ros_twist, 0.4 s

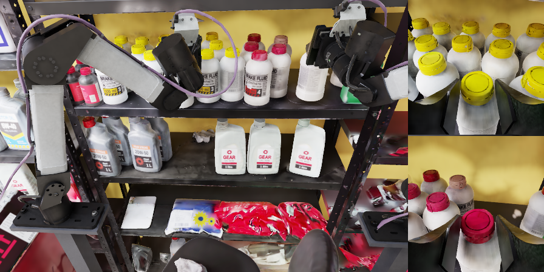R 369 -233 176, 97 15 17, 15 -99 -1, 47. L 368 146 152, 95 30 12, 30 -95 -4, 47. Camera -411 2 450, 80 9 -59, 8 -100 -4

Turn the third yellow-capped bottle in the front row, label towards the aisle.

right_twist: {linear: {x: -0.011, y: 0.019, z: -0.007}, angular: {x: 0.07, y: 0.04, z: -0.71}}
right_gripper: {position: 0.030}
left_twist: {linear: {x: 0.000, y: 0.012, z: -0.036}, angular: {x: 0.10, y: 0.08, z: 0.01}}
left_gripper: {position: 0.067}
